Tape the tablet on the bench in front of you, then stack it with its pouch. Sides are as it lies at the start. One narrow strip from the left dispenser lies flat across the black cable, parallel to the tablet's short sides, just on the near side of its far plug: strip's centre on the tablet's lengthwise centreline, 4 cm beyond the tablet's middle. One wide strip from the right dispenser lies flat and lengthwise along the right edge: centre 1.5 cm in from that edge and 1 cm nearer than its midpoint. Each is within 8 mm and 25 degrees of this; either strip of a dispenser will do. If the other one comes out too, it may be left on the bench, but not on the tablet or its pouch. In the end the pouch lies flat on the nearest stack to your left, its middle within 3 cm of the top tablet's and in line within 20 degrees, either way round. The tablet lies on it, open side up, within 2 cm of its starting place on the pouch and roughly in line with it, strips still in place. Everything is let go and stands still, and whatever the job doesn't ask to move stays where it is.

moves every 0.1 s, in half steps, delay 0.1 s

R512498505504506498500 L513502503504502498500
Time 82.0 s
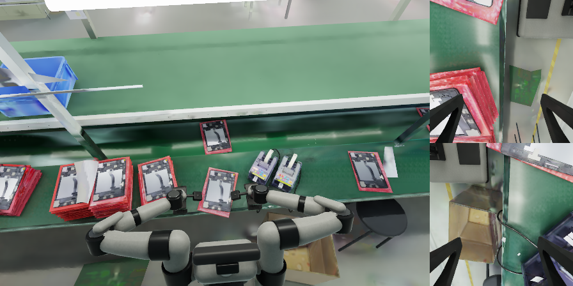C555 R539782355500600500491500600089e599694307 L449781351498600502509503400089e400694292

R525496511510512498500 L524506505508504497500
R557490526521528494480 L558510516521510494492
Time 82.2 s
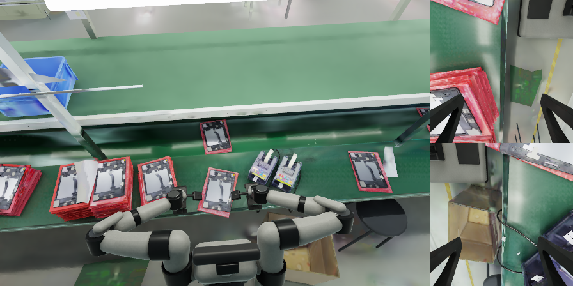C555 R540781356500600501493499600089e599694307 L449781352498600505509505401089e400694293

R582488537531540492480 L589514516529516491492
R611486546539554489468e512476468 L621520520535522488487e522548551
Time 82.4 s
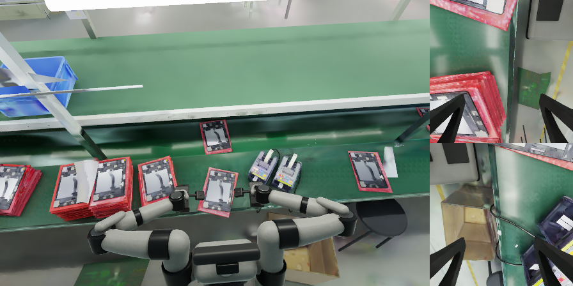C555 R548779361503599514508486599068e601693304 L457781355500599517505517401081e401698296

R624486546543560487480e511480472 L632522525540524487492e531558562
R623484548542556486473 L640518531544526485486
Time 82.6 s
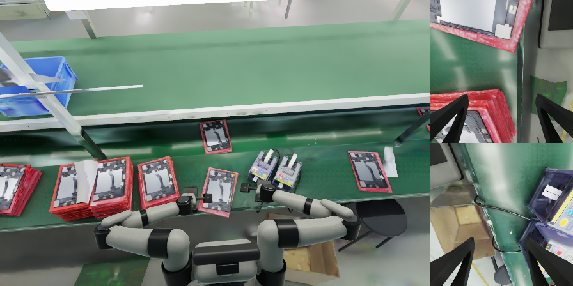C555 R556779364508597523522475594053e602691301 L466784356504597525500525403075e403702300

R608480549537548487486 L641510542550524485491
R576500519521534491487 L640522528544524485487
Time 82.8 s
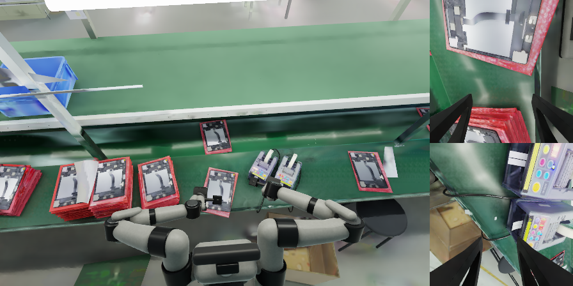C555 R567775371517591537537459583036e603690300 L479784362511590543493543410066e407709306

R550502509512522495500 L640526521542524486492
R520500504505510497500 L642516528543524484487
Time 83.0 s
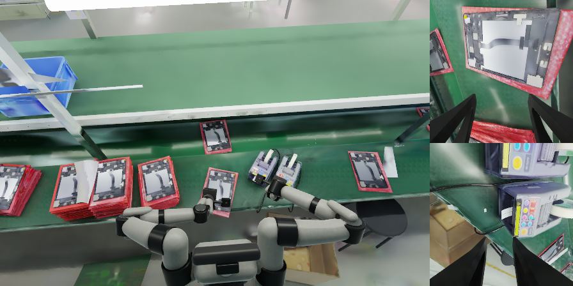C555 R574775372524589540545454576029e603691299 L491786365517582555488557419057e412718311

R510498506 L642516528544524485492
Re493488502 L643518524544524485487
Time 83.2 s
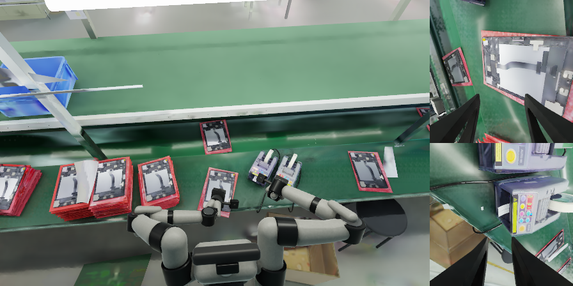C555 R576775372526588541547452574027e603691299 L504788369524571566484570430049e419726316

Re493486502 L646516521543526484492
R498492506 L638518530543524484488
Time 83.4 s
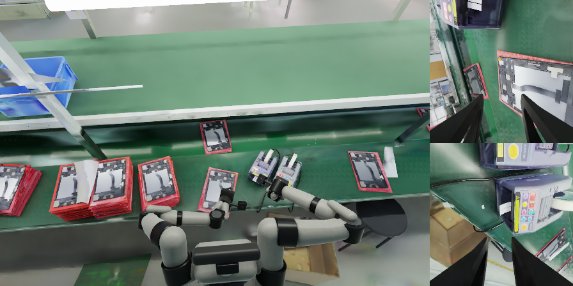C555 R577778369527589537548454575027e603691299 L520790374535556576482583447038e430735319

R495486515506498502500 L629520538542522486493
L598526548532518488500
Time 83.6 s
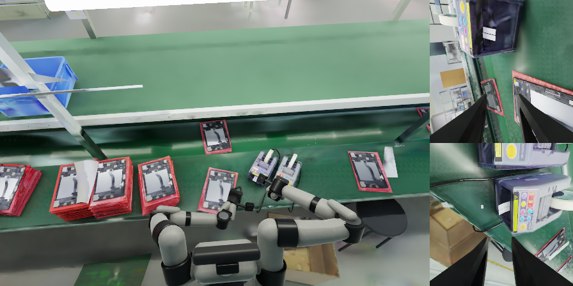C555 R577775373527588540547452574027e603690299 L529792377541545579481589459033e436740320

R501504496 L575522560523514488500
R504500498 L545516549515508492500
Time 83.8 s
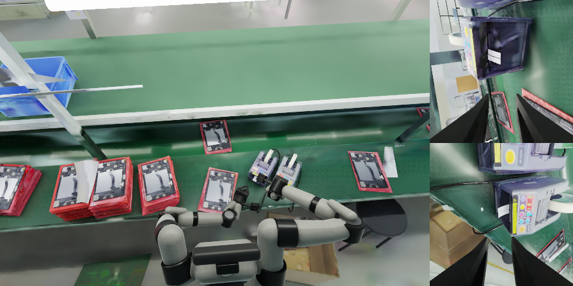C555 R576776372526588541547452574027e603690299 L538795382547536581481593469030e443745321

L532510527508504494500e529534485
L523502504504504495500e512528484
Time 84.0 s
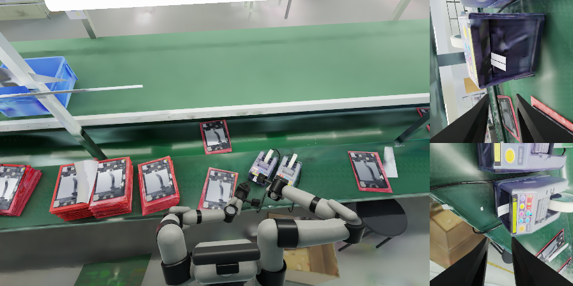C555 R576775372526588541547452574027e603690299 L542796388550529582483596477030e448747320

L511506496
L502508494
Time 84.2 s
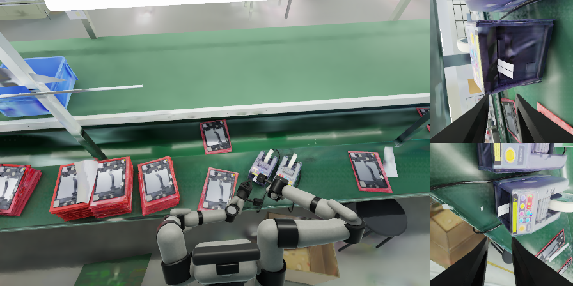C555 R576775372526588540547452574027e602689299 L543795389550528582483596477030e448749320

L502508494
L502508494
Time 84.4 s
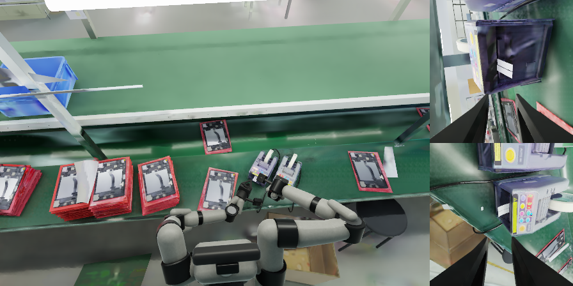C555 R576775372526588540547452574027e602689299 L543796389550528582483596477030e448749320

L501506496
L500504497
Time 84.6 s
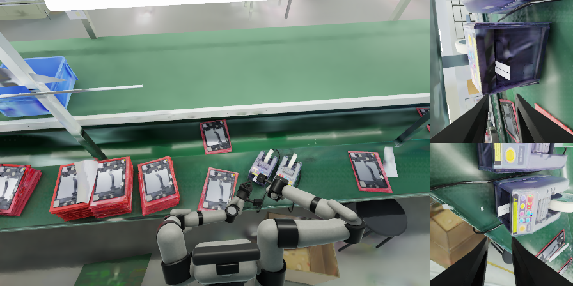C555 R576775372526588540547452574027e602689299 L543796388551529581484596476030e448749319

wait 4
L506502508
L511506518
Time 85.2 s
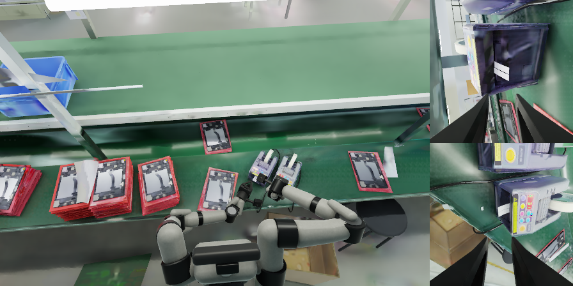C555 R576775372526588540547452574027e602689299 L543797388551529581483596476030e449750319

L518508529
L527504534e531518495
